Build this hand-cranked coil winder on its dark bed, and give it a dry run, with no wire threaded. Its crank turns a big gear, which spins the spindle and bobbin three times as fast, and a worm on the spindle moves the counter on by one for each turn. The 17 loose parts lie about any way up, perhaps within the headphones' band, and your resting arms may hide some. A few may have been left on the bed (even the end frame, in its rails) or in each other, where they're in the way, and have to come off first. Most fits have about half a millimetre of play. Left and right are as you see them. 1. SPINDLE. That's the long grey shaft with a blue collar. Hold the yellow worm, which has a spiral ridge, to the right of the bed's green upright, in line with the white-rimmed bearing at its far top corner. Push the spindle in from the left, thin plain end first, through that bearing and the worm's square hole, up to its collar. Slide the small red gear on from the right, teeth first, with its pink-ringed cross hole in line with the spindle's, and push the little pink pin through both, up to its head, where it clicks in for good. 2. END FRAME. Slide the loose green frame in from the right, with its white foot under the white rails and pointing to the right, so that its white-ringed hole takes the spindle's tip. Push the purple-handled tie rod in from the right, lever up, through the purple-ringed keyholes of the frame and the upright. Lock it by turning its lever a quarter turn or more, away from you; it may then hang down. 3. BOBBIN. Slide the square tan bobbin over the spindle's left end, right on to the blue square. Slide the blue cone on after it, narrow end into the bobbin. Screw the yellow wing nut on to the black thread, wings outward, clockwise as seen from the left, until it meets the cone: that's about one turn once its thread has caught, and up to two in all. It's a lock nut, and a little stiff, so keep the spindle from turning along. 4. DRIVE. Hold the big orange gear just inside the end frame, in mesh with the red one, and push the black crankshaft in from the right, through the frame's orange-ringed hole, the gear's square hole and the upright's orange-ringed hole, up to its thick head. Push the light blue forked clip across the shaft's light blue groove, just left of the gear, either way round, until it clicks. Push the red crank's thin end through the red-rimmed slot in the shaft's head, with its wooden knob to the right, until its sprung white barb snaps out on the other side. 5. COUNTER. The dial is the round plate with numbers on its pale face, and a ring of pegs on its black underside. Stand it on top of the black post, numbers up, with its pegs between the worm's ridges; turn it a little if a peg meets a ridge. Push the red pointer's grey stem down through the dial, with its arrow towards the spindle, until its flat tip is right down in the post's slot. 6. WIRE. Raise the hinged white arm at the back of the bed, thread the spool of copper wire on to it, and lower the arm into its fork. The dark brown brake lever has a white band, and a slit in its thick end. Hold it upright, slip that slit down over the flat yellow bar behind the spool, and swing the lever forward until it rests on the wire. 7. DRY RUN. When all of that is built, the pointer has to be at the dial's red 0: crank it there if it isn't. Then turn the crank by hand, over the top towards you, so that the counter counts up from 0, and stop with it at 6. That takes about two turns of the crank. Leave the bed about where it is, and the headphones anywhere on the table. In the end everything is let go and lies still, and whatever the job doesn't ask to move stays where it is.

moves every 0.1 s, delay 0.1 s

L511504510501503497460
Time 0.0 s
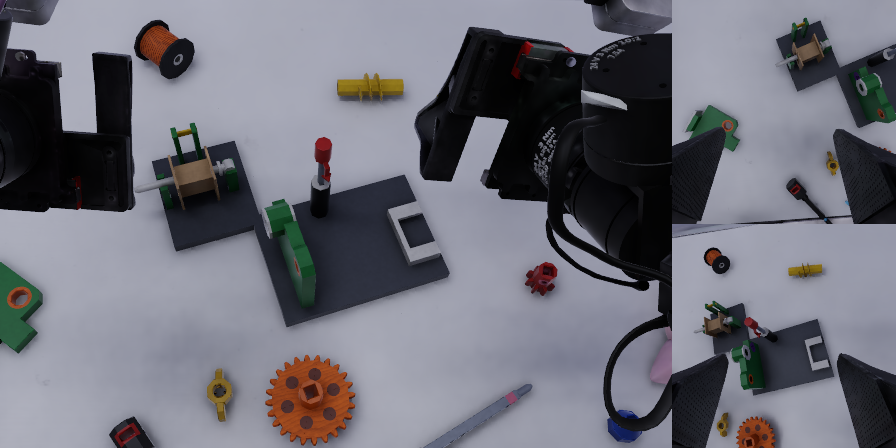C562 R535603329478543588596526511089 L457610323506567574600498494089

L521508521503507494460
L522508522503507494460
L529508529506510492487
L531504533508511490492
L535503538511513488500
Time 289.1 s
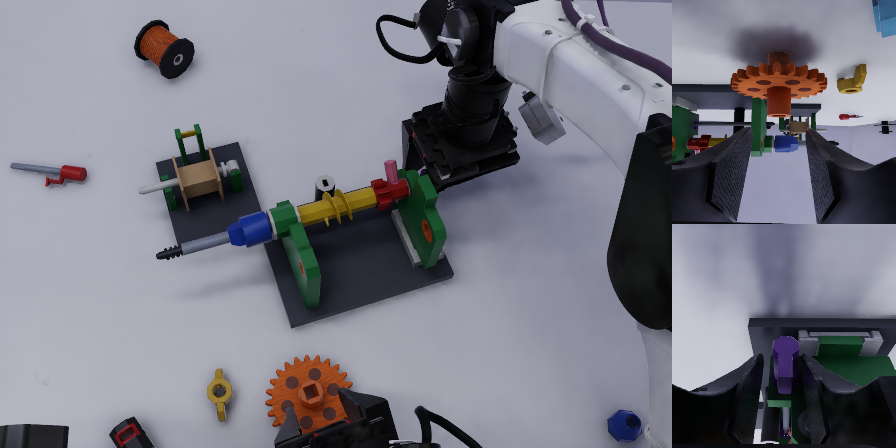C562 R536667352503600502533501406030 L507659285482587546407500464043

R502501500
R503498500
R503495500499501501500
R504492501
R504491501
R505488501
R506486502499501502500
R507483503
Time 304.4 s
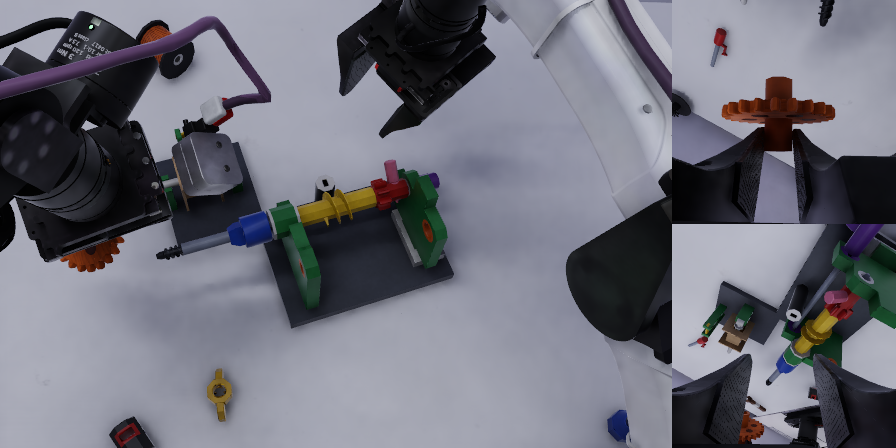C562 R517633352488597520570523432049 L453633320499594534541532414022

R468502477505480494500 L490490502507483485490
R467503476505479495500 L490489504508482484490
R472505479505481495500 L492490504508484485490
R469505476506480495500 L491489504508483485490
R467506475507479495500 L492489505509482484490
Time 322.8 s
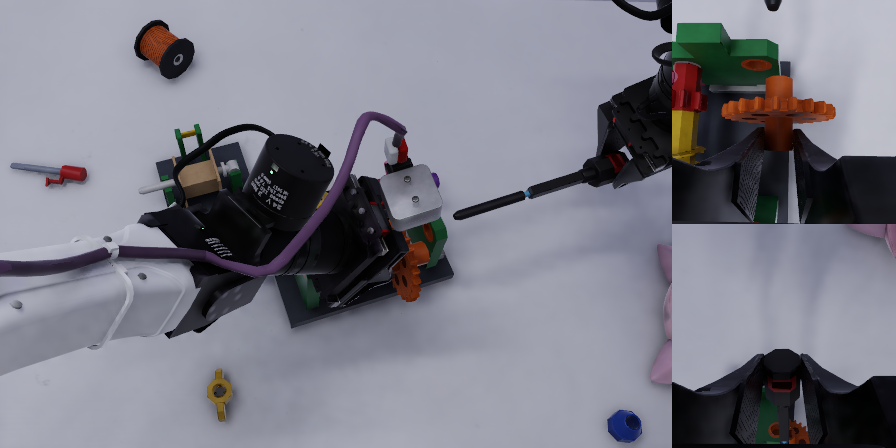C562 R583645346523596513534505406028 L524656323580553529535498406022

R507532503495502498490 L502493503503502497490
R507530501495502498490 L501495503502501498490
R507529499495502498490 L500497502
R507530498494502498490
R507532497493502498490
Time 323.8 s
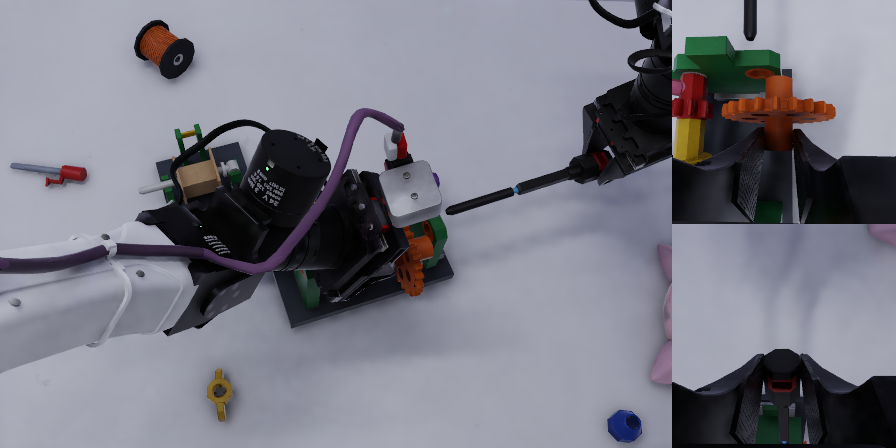C562 R583652351523596514534506406028 L525654323581551528533500406022

R507522492494502498490
R507522491493502498490
R507522491493502498490
R506520492494502498490
R504514494496501499490
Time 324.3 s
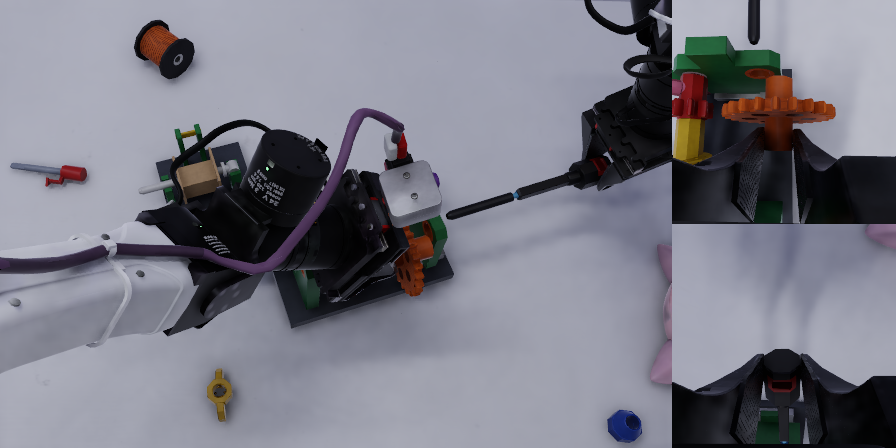C562 R584656350524596511533503406028 L525654323581551528533500406022

R502505498
hold
R500497501
R500497501
R500498500
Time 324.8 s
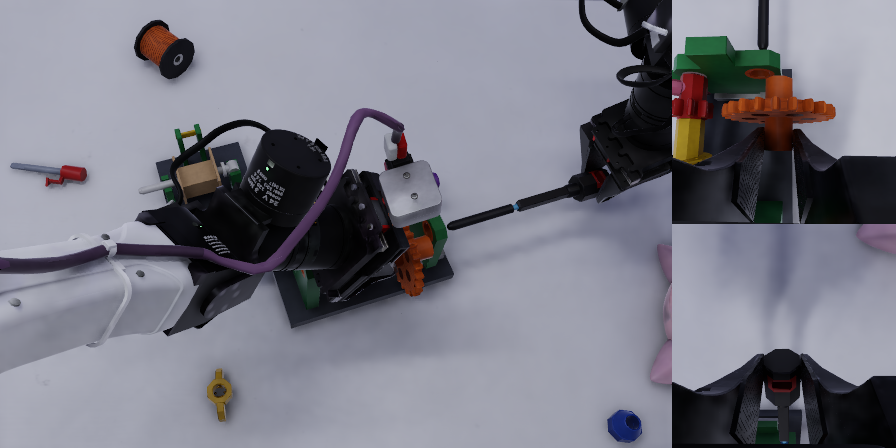C562 R585659349525597508533500405028 L525654323581551528533500406022

R500498500
R500498501
R500498500
R499498500
R499498501
R499498501
R500498500
R500498500
R500498500
R499498500
R499498501
R500498501
R499498500 L499500502
R499498501 L499500504
L498500506
L497501508500499500490
L497503509
L498505508
L499507507
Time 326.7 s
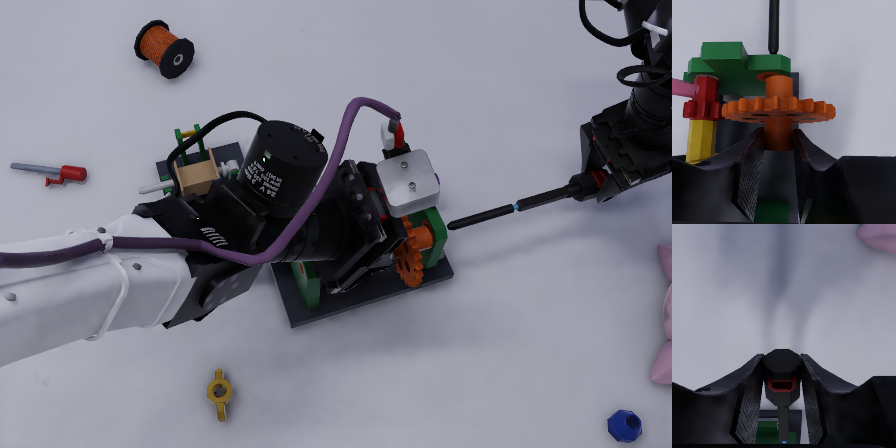C562 R585659349525597508533500405028 L525653326581550530535500406022

L500510507
L499513504
L499514502
L499514500
L499513499
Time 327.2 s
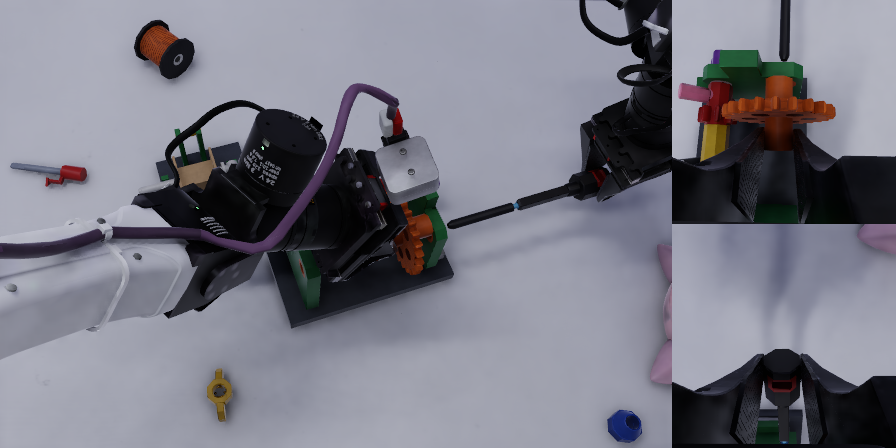C562 R585658349525597509533500405028 L525652328581549531536501407022

L500512499
L500513499
L500511499
L499508500
L499503500
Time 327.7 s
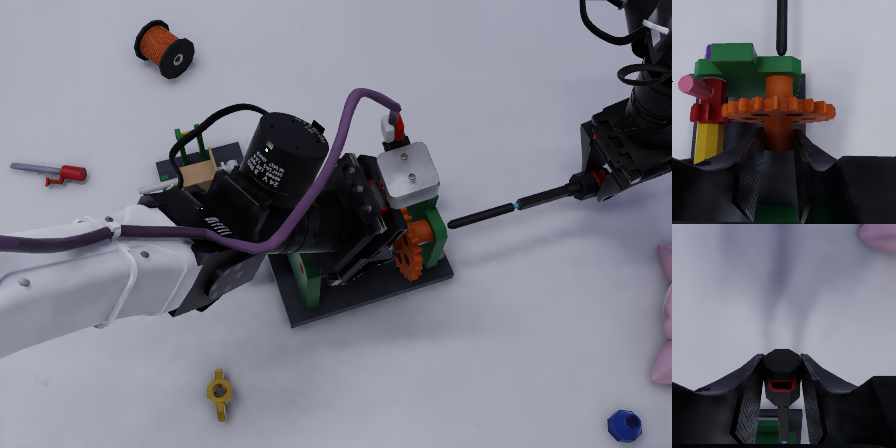C562 R585658349525597508533500405028 L525654328581551529534500406022

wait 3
R497500499
R494500498
R491500497
R490500496
R490500496
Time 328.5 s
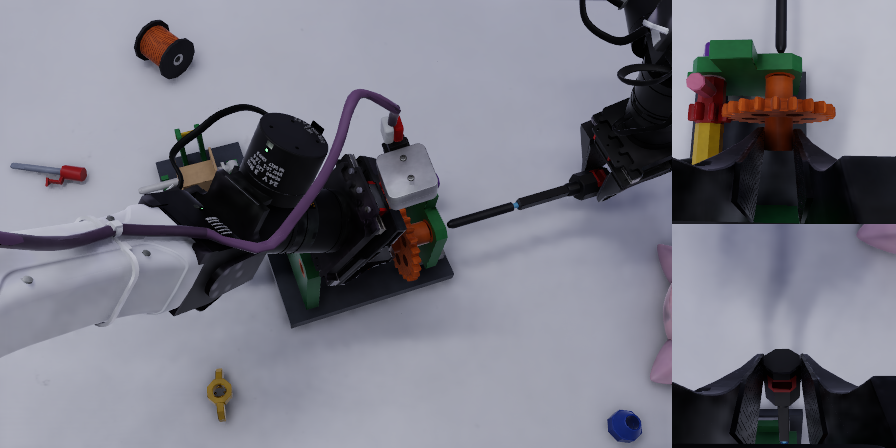C562 R585658349525597509532500405028 L525655328581551529534500406022

R489500494
R489500493
R490500493
R492501493
R495503493
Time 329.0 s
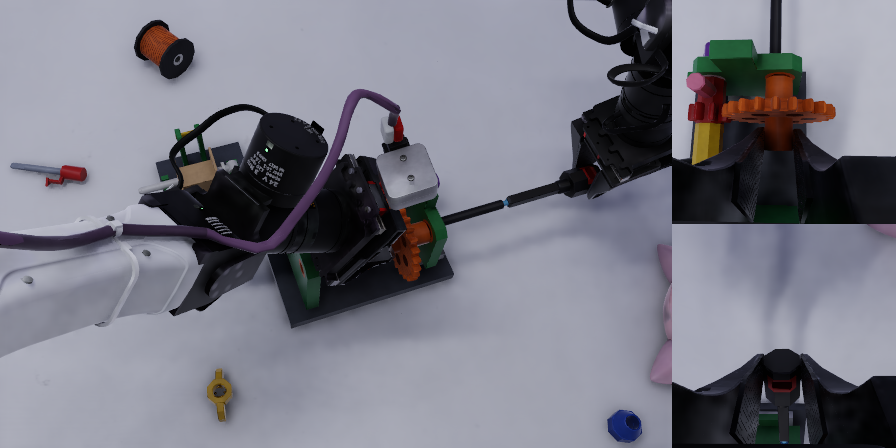C562 R582657349524596510532502405028 L525655328581551529534500406022

R497503493
R497503493
R497503494
R497503495
R499503497
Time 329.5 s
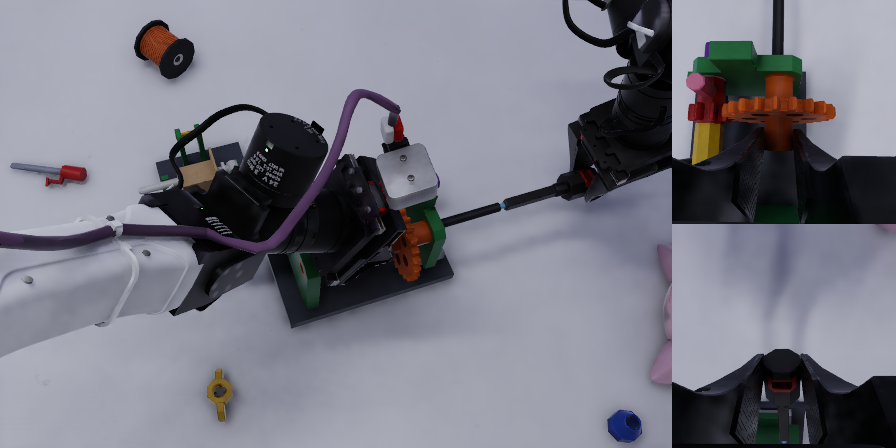C562 R581658348524597509532501405028 L525655328581551529534500406022

R500502498
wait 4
R499500500
R498500500
R496500499
R495500499
R494500498
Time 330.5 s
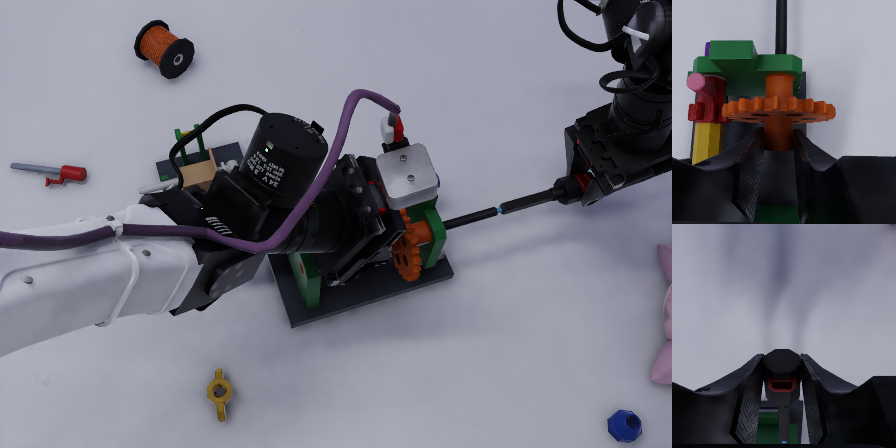C562 R580658347524597508532500405028 L525655328581551529534500406022

R494500498
R493500497
R491500497
R491500498
R490499497
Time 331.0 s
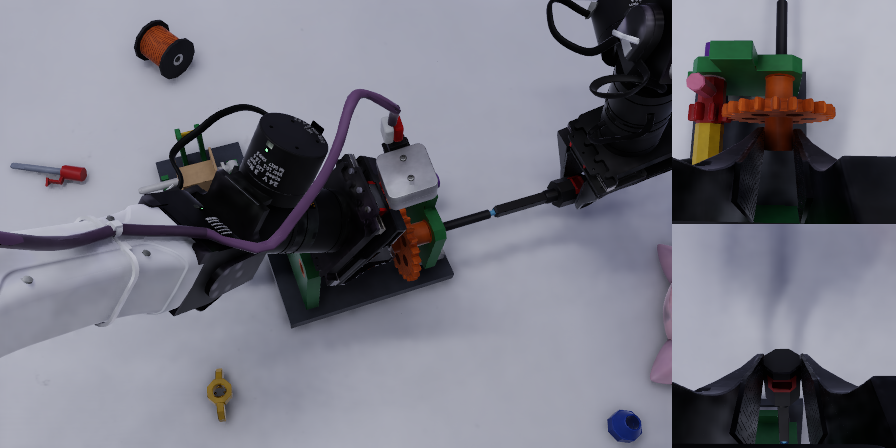C562 R578658346525596509532500405028 L525655328581551529534500406022

R490499496
R490500496
R490500496
R489500495498500502490
R490500495
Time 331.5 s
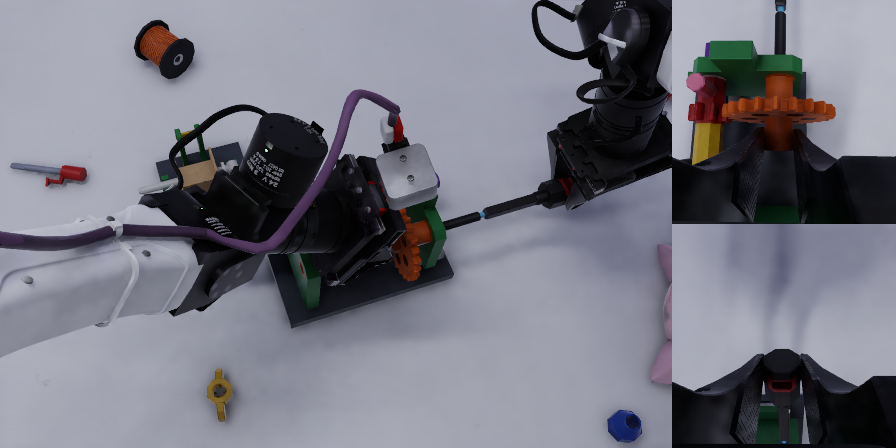C562 R575658346526596509532500405028 L525655328581551529534500406022

R489500495
R489500496
R489500496
R488500495
R488500495
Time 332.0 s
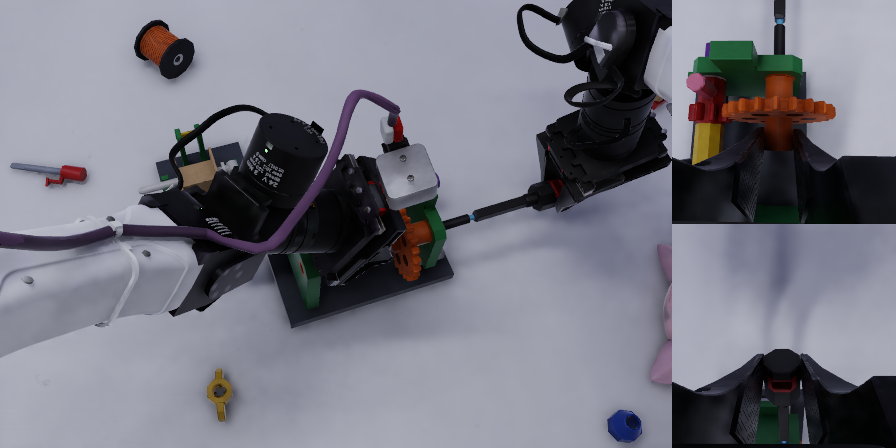C562 R572658345526596509533500405028 L525655328581551529534500406022

R489500495
R489500495
R488500495
R489500495
R488500495
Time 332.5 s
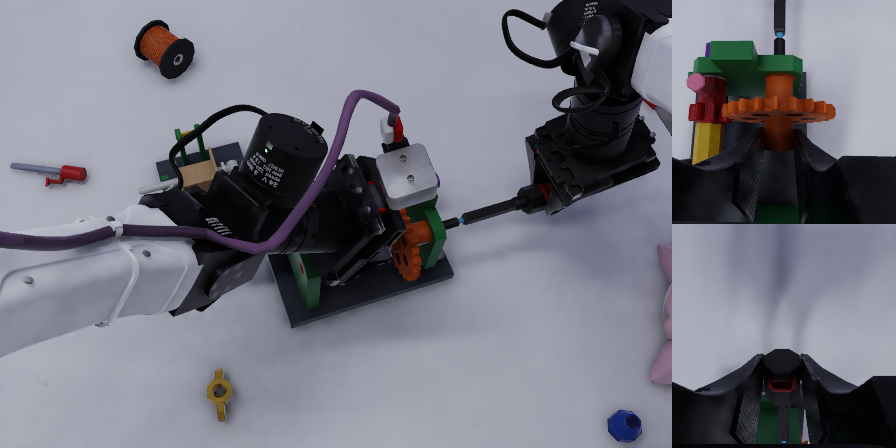C562 R569658344526596509533500405028 L525655328581551529534500406022

R489500495
R490500495
R489500495
R489500495
R489500495
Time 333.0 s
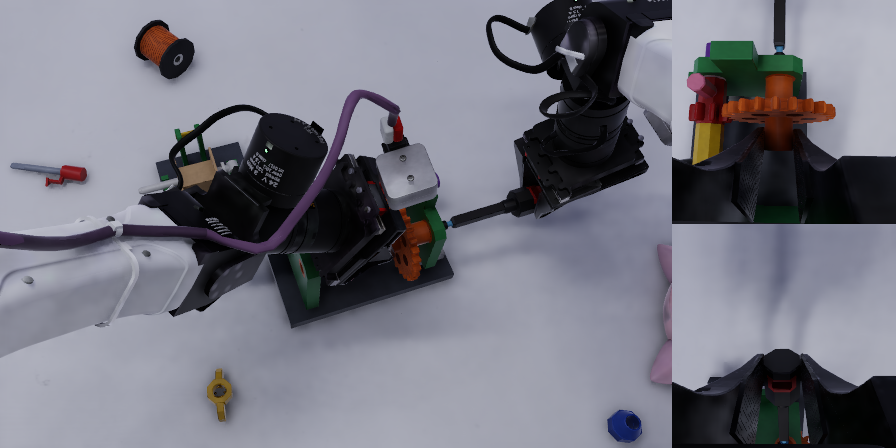C562 R566658343526596509533500405028 L525655328581551529534500406022

R489500495
R489500495
R489500495
R489500495
R487500495
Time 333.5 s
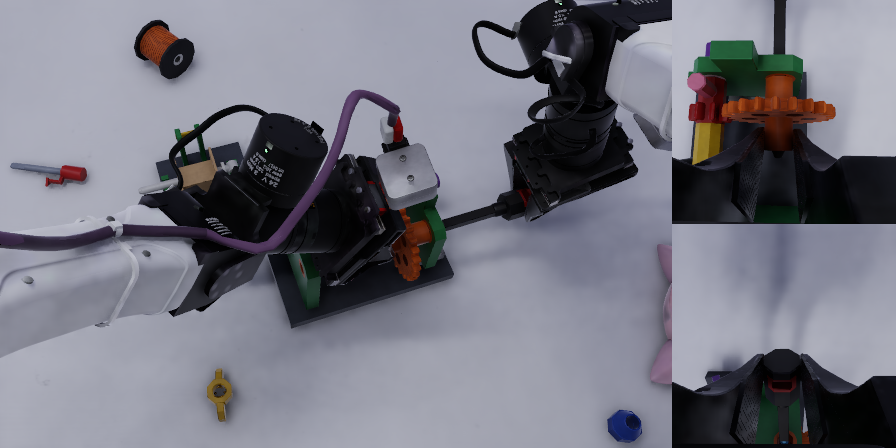C562 R564658342526596509532500405028 L525655328581551529534500406022

R487500495
R486499495
R484499494
R483499494
R481499494499499503490
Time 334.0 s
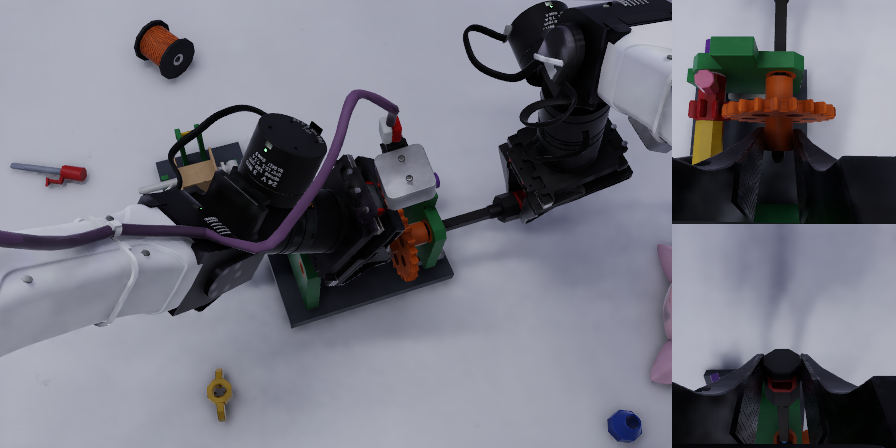C562 R563658341527596509532500405028 L524655328581551529534500406022

R500500500500500500490 L501498500
R500500500 L501498501
L501498501
R498500499 L501498501
R500501500 L502498500501500501490
R502501501499499504490 L501497500501500502490
R502501501499499504490 L501497501
R501501500498499504490 L500497502
R500501499498499503490 L500497502
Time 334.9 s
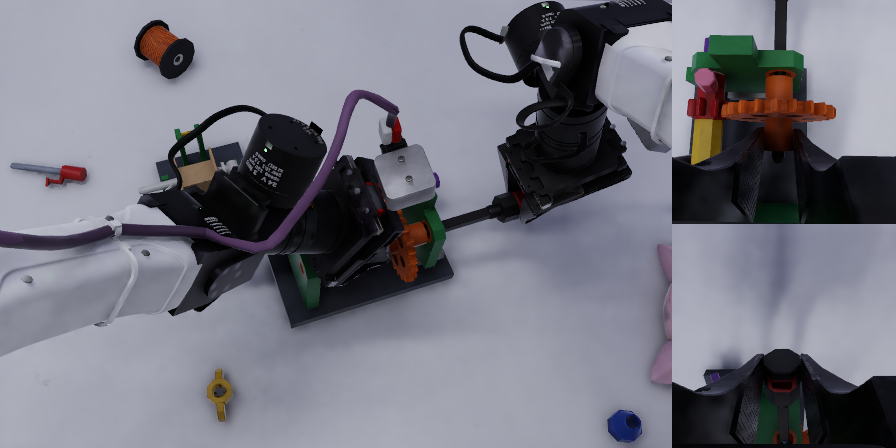C562 R563658341528596509532500405028 L524655328581552529534499406022

R500500499498499503490 L500498502
R500500500499499503490 L500498501
R500500500499499503490 L500498501
hold
hold
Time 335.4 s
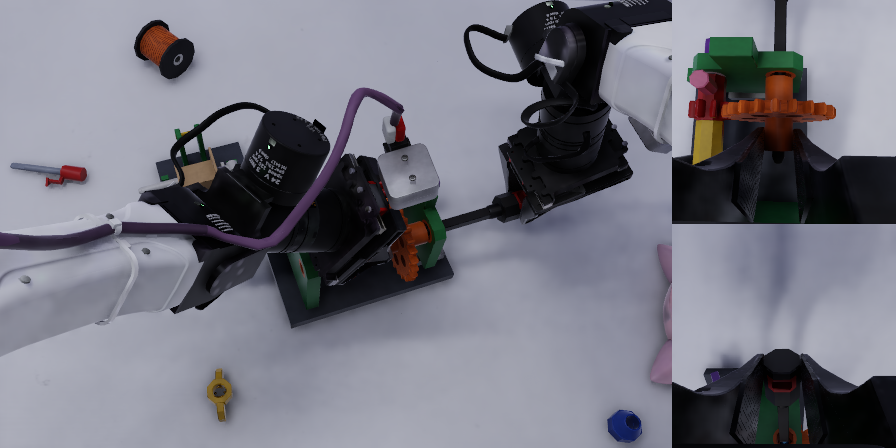C562 R563658341526596509532500405028 L524655328580553529534500406022

hold
hold
hold
R499500499
R497500498
